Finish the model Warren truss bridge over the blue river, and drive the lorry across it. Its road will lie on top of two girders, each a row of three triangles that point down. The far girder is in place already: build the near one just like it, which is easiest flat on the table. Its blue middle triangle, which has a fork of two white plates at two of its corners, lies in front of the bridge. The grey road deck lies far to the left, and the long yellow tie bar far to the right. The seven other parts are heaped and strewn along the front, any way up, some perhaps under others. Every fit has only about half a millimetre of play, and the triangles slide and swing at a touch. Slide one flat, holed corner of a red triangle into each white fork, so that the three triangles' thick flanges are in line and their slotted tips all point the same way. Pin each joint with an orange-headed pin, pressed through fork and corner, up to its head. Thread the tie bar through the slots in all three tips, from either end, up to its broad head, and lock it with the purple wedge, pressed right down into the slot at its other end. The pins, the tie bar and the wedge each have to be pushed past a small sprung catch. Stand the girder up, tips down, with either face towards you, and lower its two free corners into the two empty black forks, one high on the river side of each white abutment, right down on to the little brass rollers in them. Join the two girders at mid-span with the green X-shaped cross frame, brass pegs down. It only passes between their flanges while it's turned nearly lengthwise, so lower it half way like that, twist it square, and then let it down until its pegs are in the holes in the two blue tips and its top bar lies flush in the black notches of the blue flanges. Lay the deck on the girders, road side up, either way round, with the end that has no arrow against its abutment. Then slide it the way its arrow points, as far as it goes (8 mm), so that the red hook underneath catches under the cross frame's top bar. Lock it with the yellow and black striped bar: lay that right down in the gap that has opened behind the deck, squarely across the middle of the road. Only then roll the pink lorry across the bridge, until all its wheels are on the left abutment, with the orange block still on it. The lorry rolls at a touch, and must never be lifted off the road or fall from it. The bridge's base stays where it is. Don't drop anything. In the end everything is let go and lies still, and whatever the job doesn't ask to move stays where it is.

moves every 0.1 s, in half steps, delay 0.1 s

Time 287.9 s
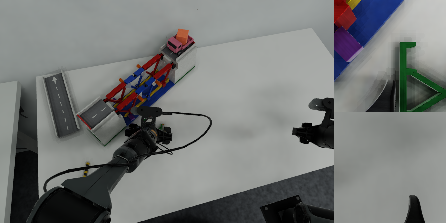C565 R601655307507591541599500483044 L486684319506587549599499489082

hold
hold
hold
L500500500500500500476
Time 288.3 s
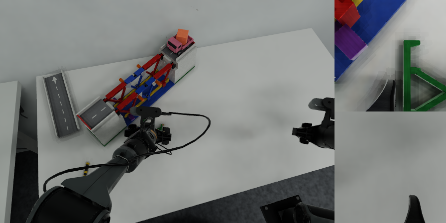C565 R601655307507591541599500483044 L485685319506587549599500489082

L500500500500500500476
L500500500500500500488
L500500500500500500491
L500500500500500500491
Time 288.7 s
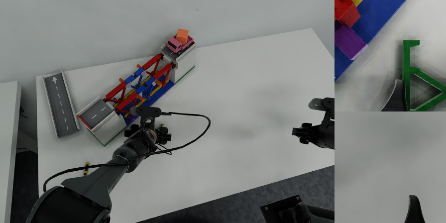C565 R601655307507591541599500483044 L485685319506587549599500489068

L500500500500500500491
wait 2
L502476500
L504454499
L516442485
L529432474
L541448461502486499490
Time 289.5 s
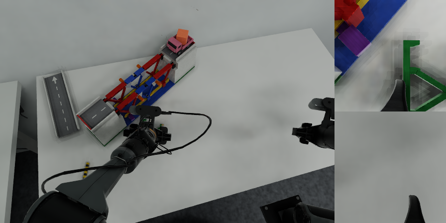C565 R601655307507591541599500483044 L486680318505587548599500489068

L545466449502474499490
L535488449500462500490
L524496454500456502490
L515500463500452502490
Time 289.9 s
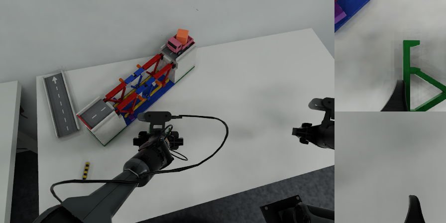C565 R601655307507591541599500483044 L494676310499587549600499505068

L512504466500452502490
L512510468500452502490
L512512470501456502490
L507508479501468502490
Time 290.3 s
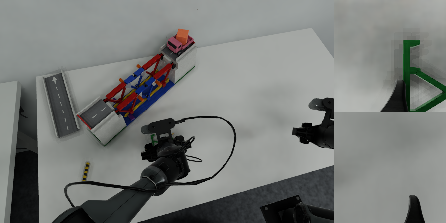C565 R601655307507591541599500483044 L496678304488588547596499527068

L503508488501480502490
L501510496501488502490
L500512498501492502490
L500508498501494502490
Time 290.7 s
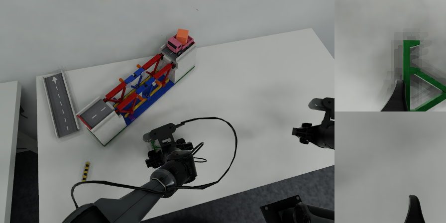C565 R601655307507591541599500483044 L497681302482588545592499538068

L502508500
L502508500
L502510500
L502510500
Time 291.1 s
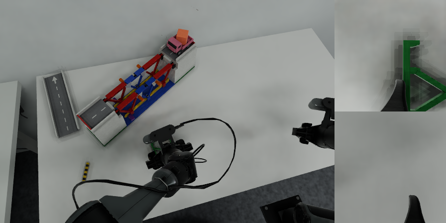C565 R601655307507591541599500483044 L497683302481587545592500540068

L504506501
hold
hold
hold
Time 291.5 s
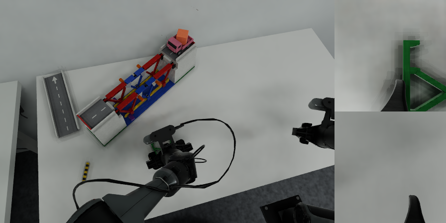C565 R601655307507591541599500483044 L497685302481587545592499540068

hold
hold
hold
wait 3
L498500501500498500515
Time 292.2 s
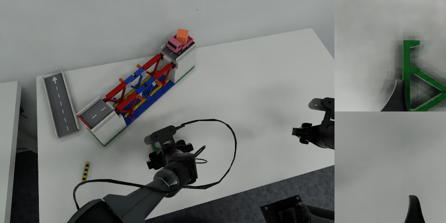C565 R601655307507591541599500483044 L497685302481587545592499540068

L498500501500498500515
L496500501500498500510
hold
L498472500
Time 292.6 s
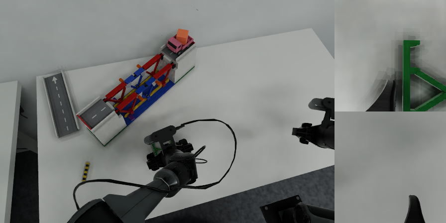C565 R601655307507591541599500483044 L497685302481587545592499540082

L500446500
L495434495494492490500
L492434490490482481500
L488456481484474473500
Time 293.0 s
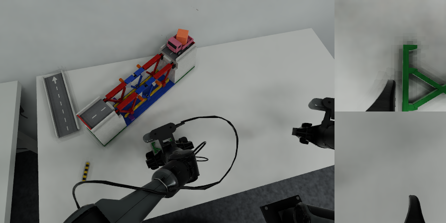C565 R601655307507591541599500483044 L497678301481588544591499542082

L485474478480470470500
L489484477479468468500
L494488476480468466500
L498488475480468464500
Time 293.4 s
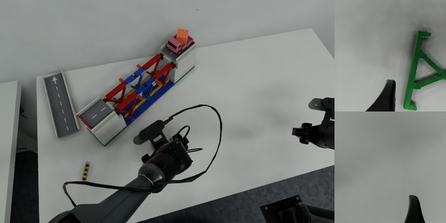C565 R601655307507591541599500483044 L496675297490595530580490559082

L500490473480470464500
L504490474480470462518
L508492477480470462518
L511490482482468463509
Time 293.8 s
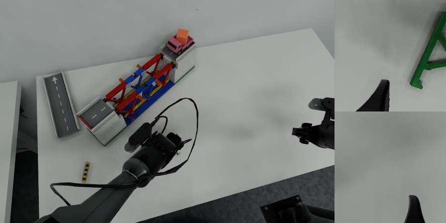C565 R601655307507591541599500483044 L495674293501598518568486572095

L512490484484468463500
L513488489487468462500
L512488493487466462500
L513488497489466462500
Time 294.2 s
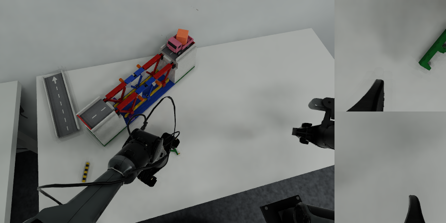C565 R601655307507591541599500483044 L497674289517598509551484585100

L512486501489464462500
L511486505490464465500
L510486509490462465500
L507488514492462467500
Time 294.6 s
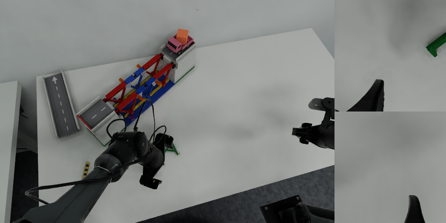C565 R601655307507591541599500483044 L499674287533594504530485594100

L504488517492460467500
L501488523494460468500
L498488524493458469500
L493490529495458470500
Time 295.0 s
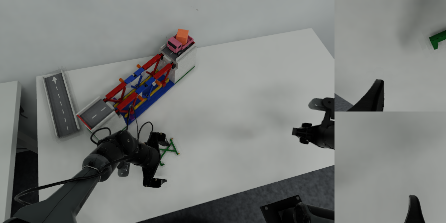C565 R601655307507591541599500483044 L500673289548588506507489599100

L490492533495456472500
L485494535496456474500
L482498533497460479500
L483500529498466483500
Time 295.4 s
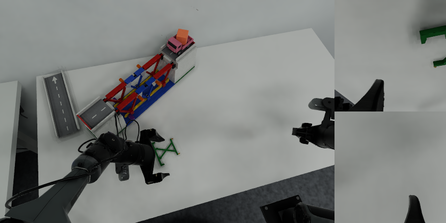C565 R601655307507591541599500483044 L499671293558580515484494598100

L484502525497472487500
L482502522497476489500
L482504522498476491500
L483504520498476491500
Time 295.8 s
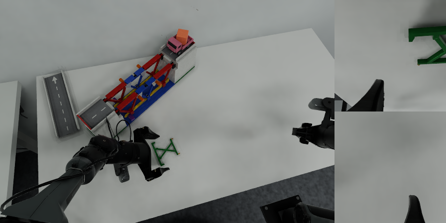C565 R601655307507591541599500483044 L497671296561576521470498595100

L483504518498478491500
L486504515499484494500
L489504512500490498500
L492504508500494500500
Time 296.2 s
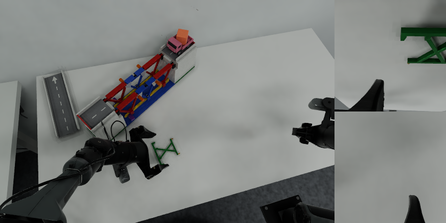C565 R601655307507591541599500483044 L496671298563574525462500593100

L492504506
L492502506
L492502506
L492502506
L495502503
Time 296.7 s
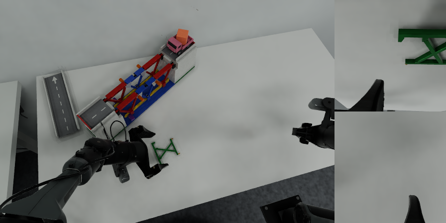C565 R601655307507591541599500483044 L495672299562574526461500592100

hold
hold
hold
hold
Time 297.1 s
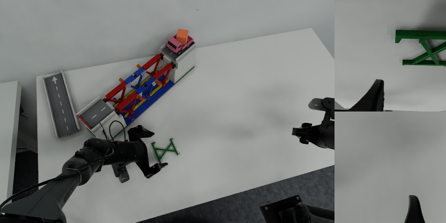C565 R601655307507591541599500483044 L495672299562574527460500592100

L502516500
L504532501500502498500
L506538501
L506524501
L504518501
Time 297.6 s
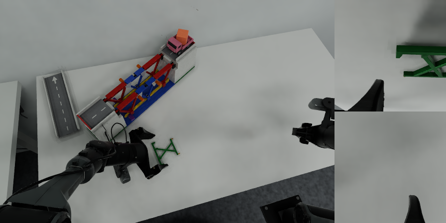C565 R601655307507591541599500483044 L495676299562573526460501592100

L504518499
L504520499
L502518499
L502510499
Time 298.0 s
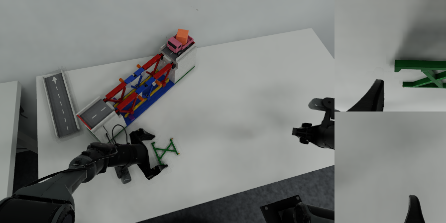C565 R601655307507591541599500483044 L495680299562573527460501592100

L504510499
L504514499
L504516499
L504510499
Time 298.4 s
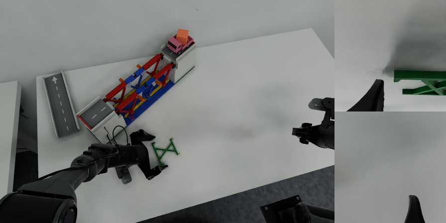C565 R601655307507591541599500483044 L495682299562573527460501592100

L503504497
L503504497
L503502497
L503502495
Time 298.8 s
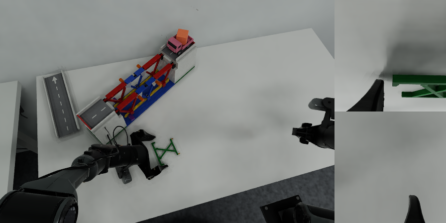C565 R601655307507591541599500483044 L495682300563573527460500592100

L503502495
L503502497
L501502496
L501502496
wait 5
L500502498500500500474
L500502498500500500474
L500502498500500500486
L500502498500502500491
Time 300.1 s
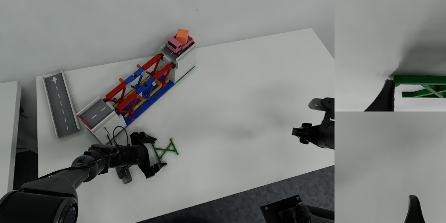C565 R601655307507591541599500483044 L495682300563573527460500592083

L500502498500502500491
L500502498500500500491
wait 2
L500476500
L498452500
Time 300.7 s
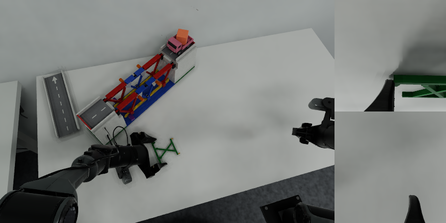C565 R601655307507591541599500483044 L495682300563573528460500592083

L494438484
L490426473
L493414480515506499490
L497406489524514502490
